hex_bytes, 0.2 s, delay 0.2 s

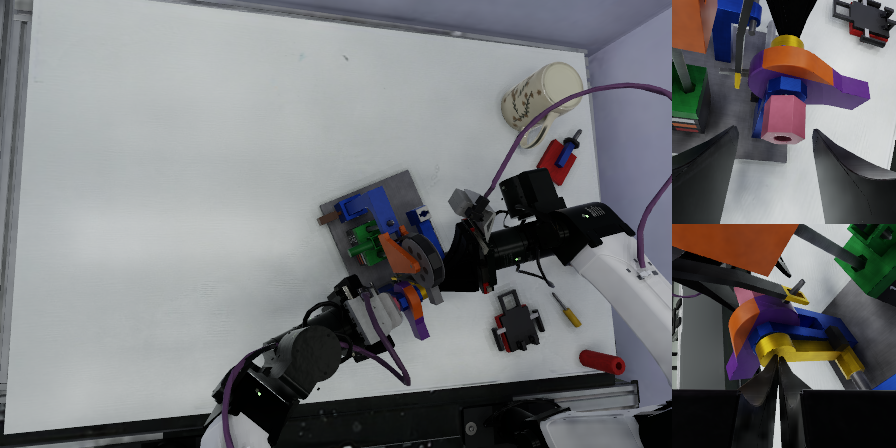R 295 578 -21, -90 35 -26, 13 77 62, 0. L 210 588 -54, 90 25 37, 42 -25 -87, 55. Camera 700, 23 97 12, 97 -23 0

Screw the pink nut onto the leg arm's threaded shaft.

800800800800800800FFF8027F880078881364A522
